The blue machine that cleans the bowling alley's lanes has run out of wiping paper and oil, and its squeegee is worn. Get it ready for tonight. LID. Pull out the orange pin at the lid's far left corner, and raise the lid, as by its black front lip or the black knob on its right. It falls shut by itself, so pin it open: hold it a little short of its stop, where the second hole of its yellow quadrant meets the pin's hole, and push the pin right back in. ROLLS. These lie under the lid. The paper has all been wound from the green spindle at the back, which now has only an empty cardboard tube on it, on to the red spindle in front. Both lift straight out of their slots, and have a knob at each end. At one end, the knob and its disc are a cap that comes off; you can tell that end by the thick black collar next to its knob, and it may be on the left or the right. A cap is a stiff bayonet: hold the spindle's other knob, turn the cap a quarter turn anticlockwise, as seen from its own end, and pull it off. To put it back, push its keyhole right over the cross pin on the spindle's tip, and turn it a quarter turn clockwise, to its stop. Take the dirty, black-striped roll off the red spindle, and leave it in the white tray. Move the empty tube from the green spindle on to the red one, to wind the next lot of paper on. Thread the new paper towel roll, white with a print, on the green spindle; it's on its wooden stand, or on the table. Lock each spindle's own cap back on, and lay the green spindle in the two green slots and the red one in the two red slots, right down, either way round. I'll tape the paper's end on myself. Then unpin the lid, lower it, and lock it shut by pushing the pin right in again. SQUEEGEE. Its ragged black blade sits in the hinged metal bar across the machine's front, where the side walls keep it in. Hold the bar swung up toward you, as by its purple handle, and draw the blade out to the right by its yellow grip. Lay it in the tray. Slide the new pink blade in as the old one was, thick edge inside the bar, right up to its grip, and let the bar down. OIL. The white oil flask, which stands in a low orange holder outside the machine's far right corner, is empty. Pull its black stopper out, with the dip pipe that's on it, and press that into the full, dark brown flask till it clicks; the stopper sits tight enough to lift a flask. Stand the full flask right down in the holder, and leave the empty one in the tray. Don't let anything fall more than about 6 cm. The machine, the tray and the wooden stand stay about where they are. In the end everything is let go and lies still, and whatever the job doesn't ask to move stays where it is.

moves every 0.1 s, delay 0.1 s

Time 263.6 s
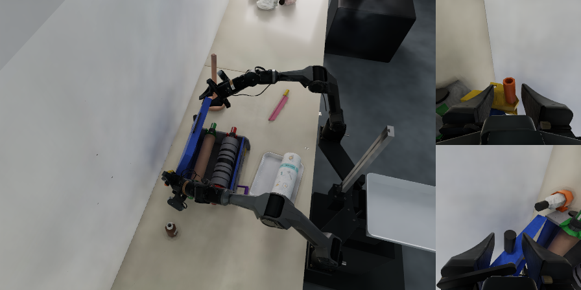C558 R485750466415552489553584489043 L449779385435558549441421516044

R526488504500500499500 L514485487
R536490505507495498500 L523480484500501498500
R541495507513491497500 L527477482499502495500
R538507508518488495500 L531483482497503490500
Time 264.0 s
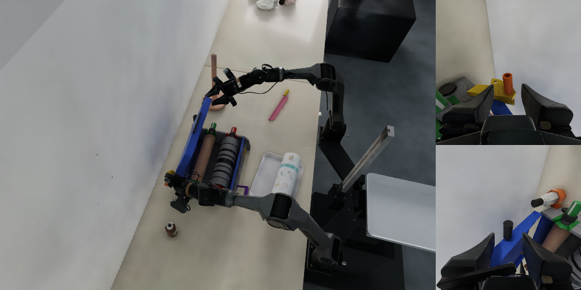C558 R493746466416552489553584492043 L454773381436558550440421516044

R535514506519487494500 L535491483496504485500
R530517505520486494500 L537507488493502483500
R528518504520485495500 L538519492491499481500
R524517504520484495500 L537526494491497481500
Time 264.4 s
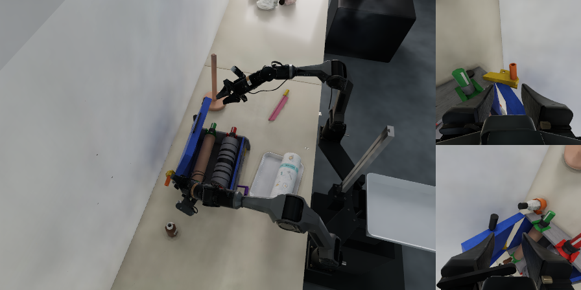C558 R504749467420558488556581517043 L464769376446569549431431521044

R521517503519484496500 L538527495491495481500
R516518503519483496500 L529533499492496481500
R512519503519483496500 L520539501493496481500
R506518504518483497500 L510540502494497484500
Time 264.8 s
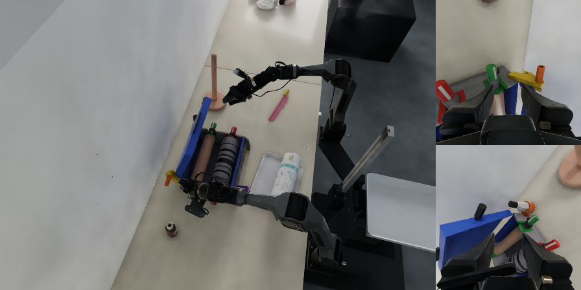C558 R510754468424564487553573543043 L474776373459582540418448523044

R502518504518483497500 L504539504495498487500
R497520505518482497500 L502527504496499492500
R492523505518482497500 L501515504498500496500
R487522507519482498500 L501507503
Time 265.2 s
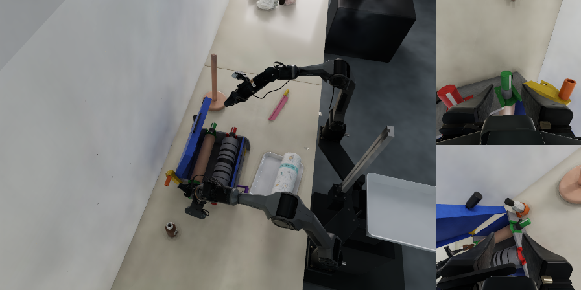C558 R510758469427567486544561566043 L475786374469588535411460523044

R484520508518482499500 L501504503
R482520509518483499500 L502504503
R482520509518483499500 L502505502
R484521509519483500500 L501504502
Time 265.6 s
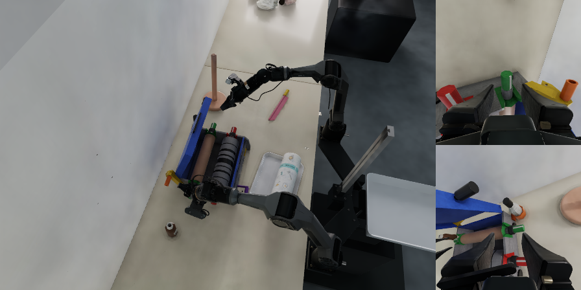C558 R505763470430570486529547583043 L475786374470589535411460523044

R486521510519482500500 L501503501
R490521512520482499500 L500502501
R491519513520482500500
R495518513519482499500
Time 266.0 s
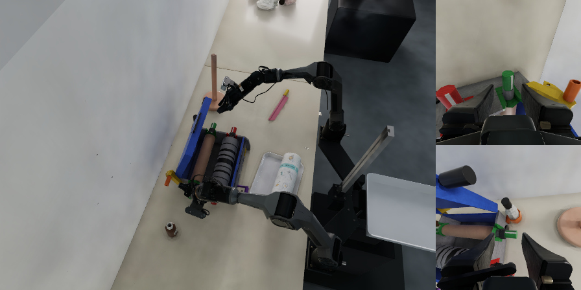C558 R501769472432572486512529595043 L475787374470589535411461523044

R498517512519482499500
R502517511519482498500
R505516511519482498500
R508514510518481498500
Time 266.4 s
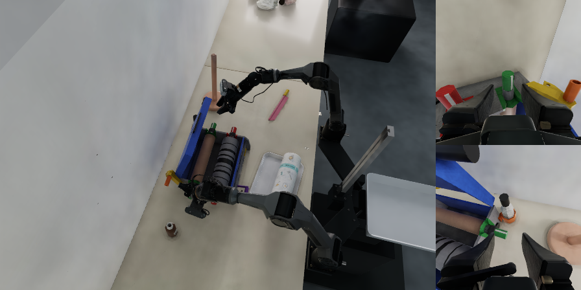C558 R500773475434574488493510599043 L475787374470589535411461523044

R511514509518481498500
R513515507517481497500
R515514505517481496500
R515511504516480496500
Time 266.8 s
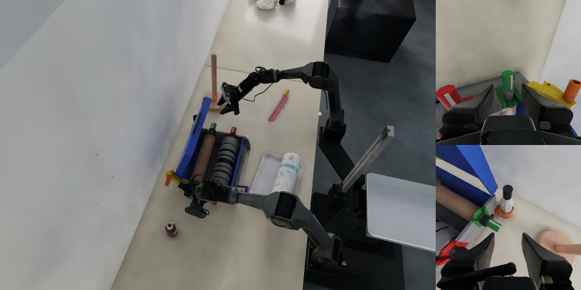C558 R503776476436576489472491596043 L475787374470589535411461523044

R515510504516480496500
R514509501516479497500
R513508499515479497500
R510509497515478496500
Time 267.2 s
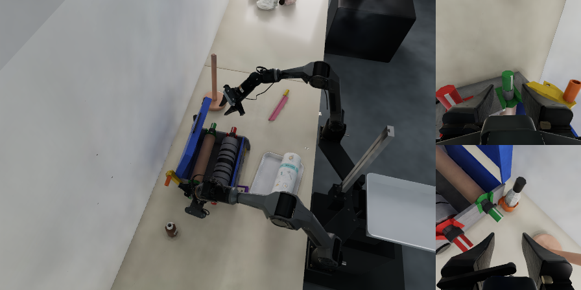C558 R506778476440579489452476584043 L475787374470589535411461523044

R507509495514478496500
R503510493513478496500
R498510492513478497500
R492513490513477496500
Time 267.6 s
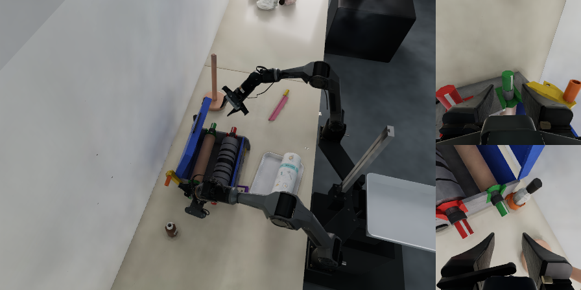C558 R508779475444582488434466567043 L475787374470589535411461523044

R489515487512477496500
R487516487511478495500
R487516487510481496500
R489515489508484496500
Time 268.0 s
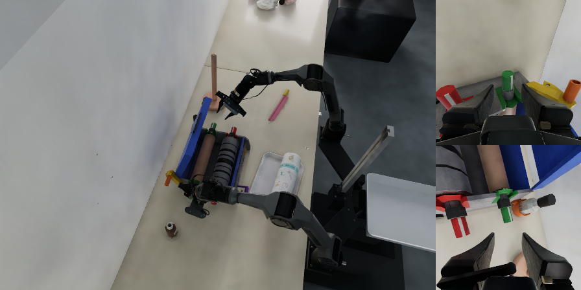C558 R504782471449585485420460545043 L475787374470589535411461523044

R494512493505489497500
R495511495504492497500
R496510495504493497500
R495510496504493497500
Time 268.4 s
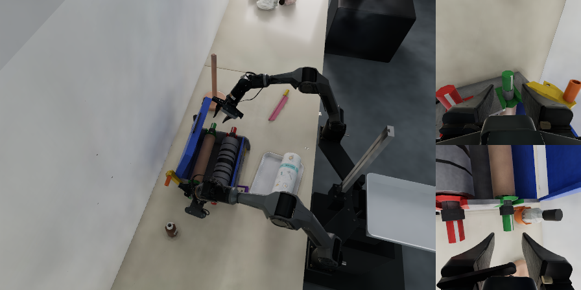C558 R501785468452586484415458533043 L475787374470589535411461523044

R496510496504493497500
R496510495504493497500
R496510495504493497500
R497510496503494497500
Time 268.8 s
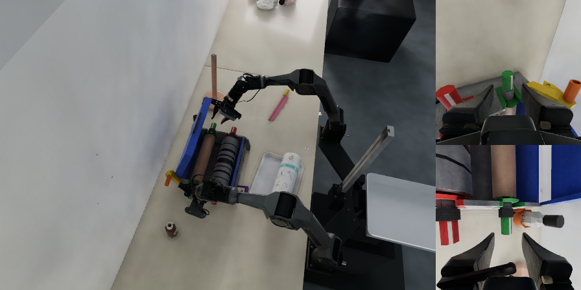C558 R499786467453587485413458526043 L475787374470589535411461523044

R499508498502496497500
R501507500501498497500
R502506500501499497500
R502506500
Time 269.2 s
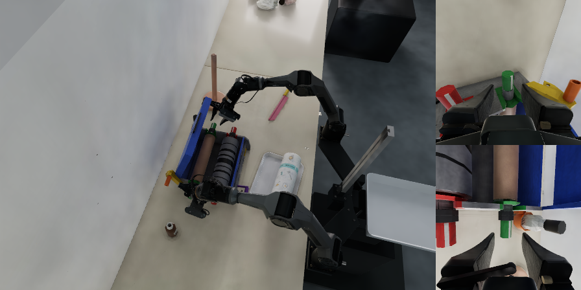C558 R498787466454587485412458522043 L475787374470589535411461523044

R502506500
R502505500
R501503500
hold
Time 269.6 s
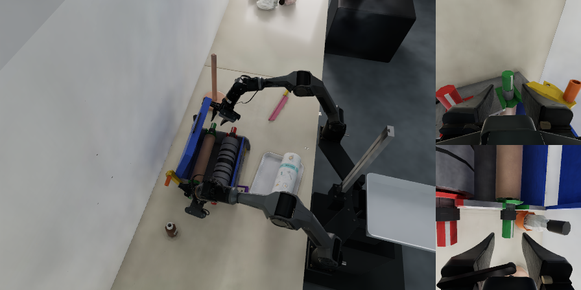C558 R498789466456589485411459521043 L475787374470589535411461523044

hold
hold
hold
R495507499 L497507502
R492512498499500501500 L494513505
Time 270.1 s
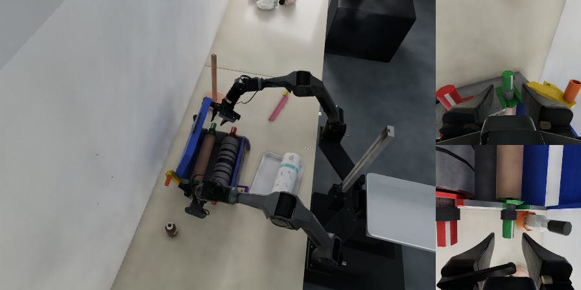C558 R498789466456589485411460521043 L475787375470589535411461523044

R490515497 L493516506500499501500
R491511498 L494512505
R491508498 L493508505
R491505498499501503500 L492506504
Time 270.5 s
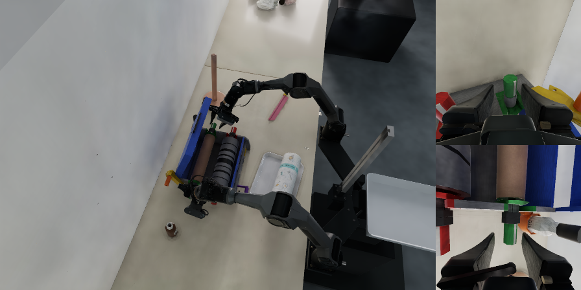C558 R497794465458589485410461521043 L475793376472590534410462524044

R491505498499501503500 L492506504
R492504498 L493505503
R492504498 L493505503
R493504497 L493504504
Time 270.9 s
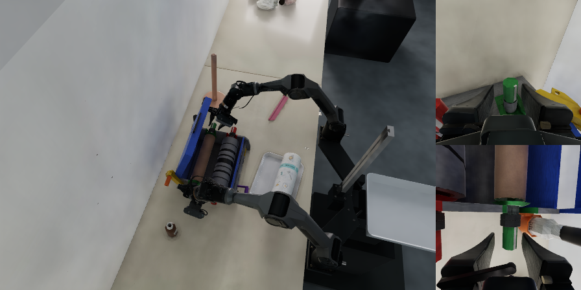C558 R495797465457589485411461521043 L474795377472590534410463524044

R493503498 L493503503
R494502498 L494502503
R495500499 L495500502
R495498499 L495499502
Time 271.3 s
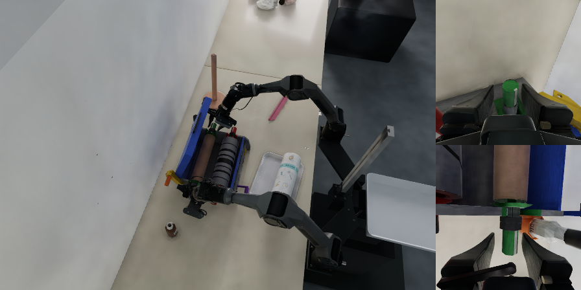C558 R494798464457589485411461521043 L473797377472590534410463524044

R496497499500500502460 L496498501500499502460
R496498499500500502460 L496498501500499502460
R496498499500500502471 L496498501501499502471
R498499499499500501477 L499501501500499501478
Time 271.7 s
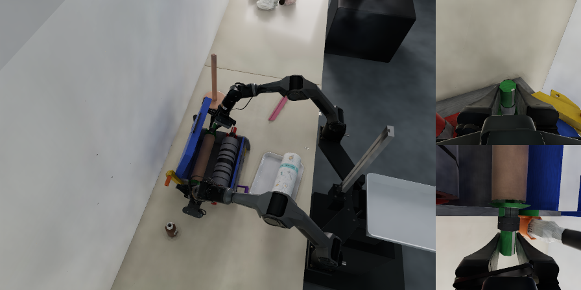C558 R494798464456589485411460521024 L472796378470589534411461523023

R498499499499500501477 L499501500500500501478
R499499499500501501477 L499501500500500501478
hold
hold
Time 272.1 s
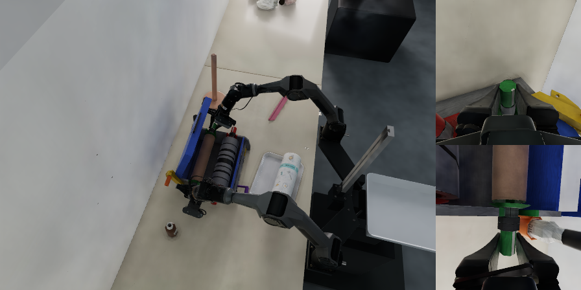C558 R494798464456589485411459521023 L472796378470589534411461523023

hold
hold
R498487500501501505490 L499488500501500505490
R498475500502500510490 L499475500503500509490
R499464500503500513490 L499464500504500513490
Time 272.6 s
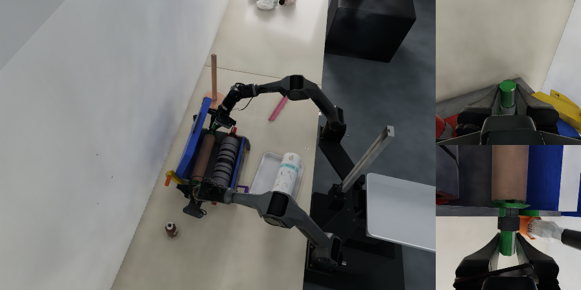C558 R494798464454588486412457521023 L472796377468588534412459523023

R501455500504499515490 L500456501504500515490
R513453498504499516490 L512454498505500516490
R525454495504499515490 L524455495505500515490
R534462492503499510490 L533462493503500510490
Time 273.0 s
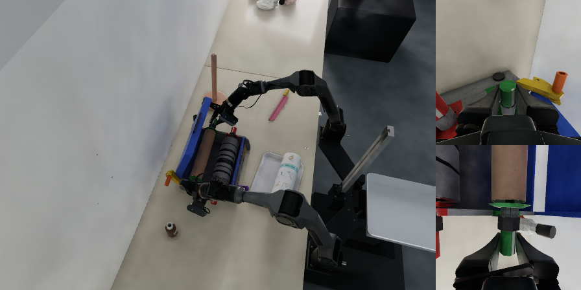C558 R495786464441580489420443520023 L474784377454581537419445521023

R537468492502499506490 L536468492502500505490
R535474492 L534474493
R537482489499501500490 L532480491500502499490
R539487487498502498490 L531483490499503497490
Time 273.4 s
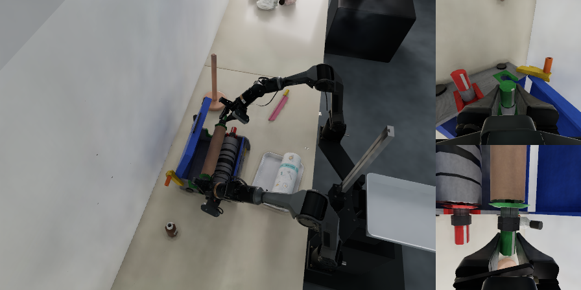C558 R507776461435575490424437519023 L485775374449577539423439520023

R543491485497503496490 L531486488498504496490
R531493489499502496490 L523491491498503496490
R530496486498503497490 L519492491498505497490
R533499483497505498490 L517492491497507497490
